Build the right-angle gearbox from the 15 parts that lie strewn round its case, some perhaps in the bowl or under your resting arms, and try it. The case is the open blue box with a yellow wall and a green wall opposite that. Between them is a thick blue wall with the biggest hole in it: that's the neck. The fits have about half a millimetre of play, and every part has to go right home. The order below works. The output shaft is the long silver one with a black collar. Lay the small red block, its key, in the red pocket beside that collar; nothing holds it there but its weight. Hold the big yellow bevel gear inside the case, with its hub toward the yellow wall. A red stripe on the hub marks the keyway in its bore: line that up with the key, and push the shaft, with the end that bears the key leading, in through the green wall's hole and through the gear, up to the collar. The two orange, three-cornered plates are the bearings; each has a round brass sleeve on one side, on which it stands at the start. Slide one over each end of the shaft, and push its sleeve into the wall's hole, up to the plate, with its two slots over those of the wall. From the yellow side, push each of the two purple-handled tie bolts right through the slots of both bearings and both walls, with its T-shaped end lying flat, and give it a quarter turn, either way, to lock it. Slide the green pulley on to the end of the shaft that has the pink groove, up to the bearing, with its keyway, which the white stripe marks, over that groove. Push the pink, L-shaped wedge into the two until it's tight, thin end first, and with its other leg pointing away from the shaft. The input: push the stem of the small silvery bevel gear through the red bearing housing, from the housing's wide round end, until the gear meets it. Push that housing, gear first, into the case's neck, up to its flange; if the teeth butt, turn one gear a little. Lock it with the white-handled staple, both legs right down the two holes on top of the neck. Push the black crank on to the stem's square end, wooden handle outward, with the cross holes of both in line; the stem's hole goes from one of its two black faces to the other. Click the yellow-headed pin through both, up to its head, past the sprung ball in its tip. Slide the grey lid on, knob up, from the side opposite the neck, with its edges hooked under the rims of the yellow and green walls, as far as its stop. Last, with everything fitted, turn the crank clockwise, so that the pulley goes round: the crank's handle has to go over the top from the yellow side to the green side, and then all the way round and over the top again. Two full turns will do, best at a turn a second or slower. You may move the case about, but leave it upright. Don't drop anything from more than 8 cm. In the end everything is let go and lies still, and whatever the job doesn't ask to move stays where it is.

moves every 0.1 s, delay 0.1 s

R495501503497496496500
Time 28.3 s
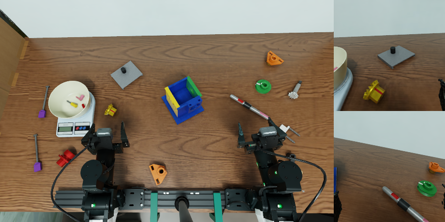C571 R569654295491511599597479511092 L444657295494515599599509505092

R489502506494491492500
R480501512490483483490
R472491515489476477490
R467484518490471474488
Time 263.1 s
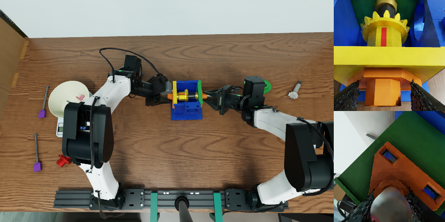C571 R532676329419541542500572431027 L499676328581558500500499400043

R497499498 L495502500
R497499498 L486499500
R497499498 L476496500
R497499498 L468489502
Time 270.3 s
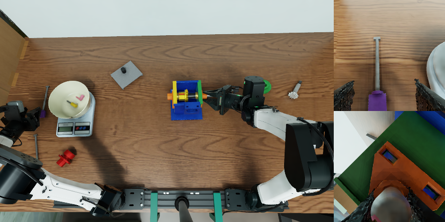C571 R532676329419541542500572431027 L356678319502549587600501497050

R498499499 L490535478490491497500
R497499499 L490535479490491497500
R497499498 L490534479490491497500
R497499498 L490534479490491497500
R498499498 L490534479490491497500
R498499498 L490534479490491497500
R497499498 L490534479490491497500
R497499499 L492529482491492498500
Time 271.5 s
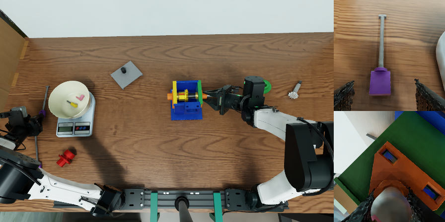C571 R532676329419541542500572431027 L355685314498555583600498504050

R498499499 L496504497
R497499498 L496504497
R497499498 L497504497
R497499498 L496503497
R497499498 L497503497
R497499498 L497503497
R497499498 L498503498
R498499498 L498503498
R498499498 L498503498
R497499498 L498503498
R498499498 L498502498
R498500498 L498502498
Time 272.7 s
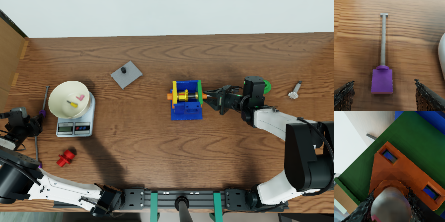C571 R532676329419541542500572431027 L354686314497556583600498504050

R497499499 L499501499
R497499498
R497499498
R497499498 L499506499499500500508
R498499498 L499510500499500500508
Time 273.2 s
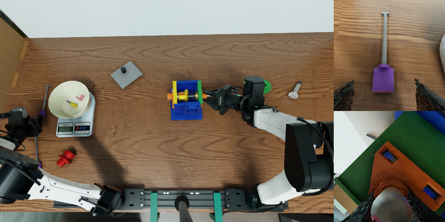C571 R532676329419541542500572431027 L354686313497556583600498505052

R497499498 L499517502499499500514
R497499498 L498519503500499501511
R498499498 L501518503499500499505
R498499498 L503515506
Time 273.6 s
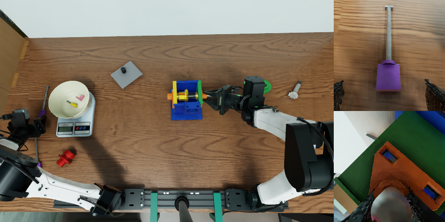C571 R532676329419541542500572431027 L353692314496556583600499506068

R497499498 L502509509
R497499498 L500505511
R498499498 L499501512
R498499499 L499500514
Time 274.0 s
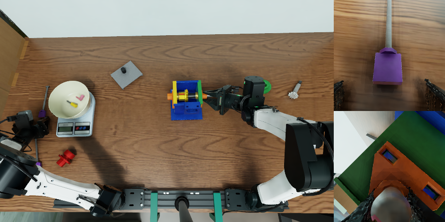C571 R532676329419541542500572431027 L353696314496557582600496507068

R497499498 L498499515
R497499498 L497497515
R497499498 L498497513
R498499498 L498498511
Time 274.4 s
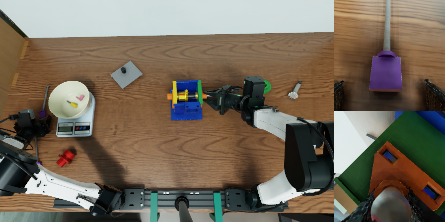C571 R532676329419541542500572431027 L353697316496557582600497507068

R498499498 L498497510
R497499498 L498497509
R498499498 L498497509
R497499498 L498497509
R498499499 L498498509
R498499498 L499498509
R497499499 L499498509
R497499498 L499497509
R498499498 L499497509
R497499498 L499498509
R497499498 L499497509
R497499498 L499498509
R498499498 L499497509
R498499499 L499497509
R497499498 L499498509
R498499499 L499497509
R497499499 L499497509
R497499498 L499498509
R498499498 L499497509
R498499499 L499497509
R498499499 L499497508
R497499498 L499497509
R497499498 L499498509
R497499498 L499497509
R498499499 L499497509
R497499498 L499497509
R497499498 L499498508
R498499498 L499497509
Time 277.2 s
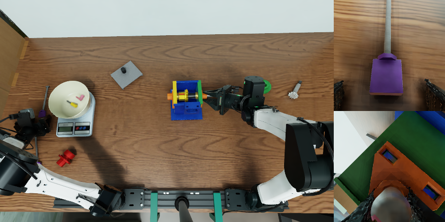C571 R532676329419541542500572431027 L353697316496557582600497507068

R497499498 L499497507
R498499498 L498497506
R498500498 L498497505
R498499499 L498497505
R498499499 L498497505
R497499498 L498497505
R498499498 L498497505
R497499498 L498497505
R497499498 L499497505
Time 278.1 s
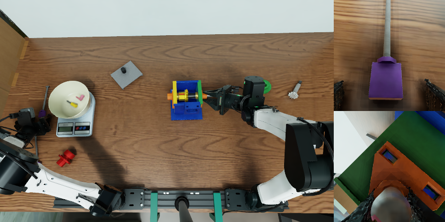C571 R532676329419541542500572431027 L353697317496557582600498506068

R498499498 L499497504
R498499499 L499497503
R497499498 L499497502
R497499498 L499497502
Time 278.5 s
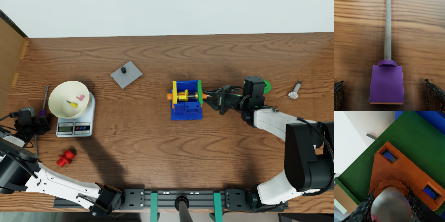C571 R532676329419541542500572431027 L353697318496557582600498506068

R497499498 L499497502
R497499498 L500497502
R498499498 L500497502
R497499498 L500497502
R498499499 L500497502
R497499498 L500497502
R497499498 L500497502
R498499499 L499497501
R498499499 L499498501
R498499498 L499498500
R497499499
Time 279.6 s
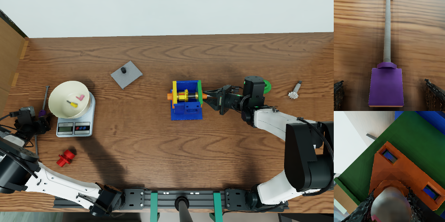C571 R532676329419541542500572431027 L353697318496557582600498506068

R497499499
R497499498
R497499498
R498499498 L499498500500500501460
R497500498 L499498500500500501460
R497499499 L499498500500500501460
R498499498 L499498500501500501472
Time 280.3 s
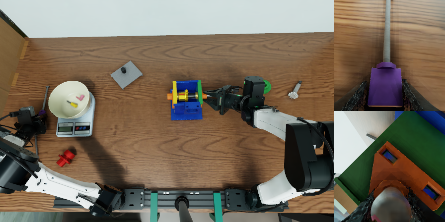C571 R532676329419541542500572431027 L353697318496557582600498506026

R497499498 L499499500501500501475
R497499498 L500499500500500501475
R498499498 L500499500500500501475
R498500498
R497499499
R497499498
R497499498
R498499498
R497500498
R497499498
R498499498
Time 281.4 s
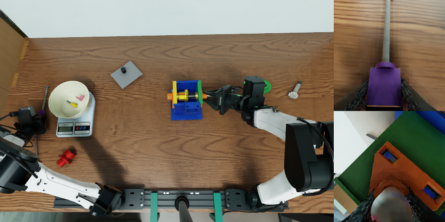C571 R532676329419541542500572431027 L352697318496557582600498506026

R498499499
R497499499
R498499499 L501492499
L501485499
R499499499 L501466500
L501449501
L502429504503503503490
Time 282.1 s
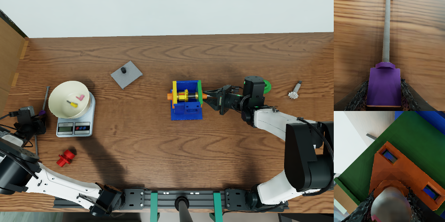C571 R532676329419541542500572431027 L355694317498560580600494507026

L503416508504506505490
L514414511506512506490
L526417513507517507490
L541428515507524506490
